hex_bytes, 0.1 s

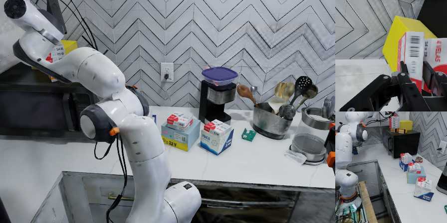R -515 282 1136, -14 44 89, 25 88 -40, 26. Camera 835, 0 51 86, 100 -1 0

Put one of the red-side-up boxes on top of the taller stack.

7F78168078018187FCFF0
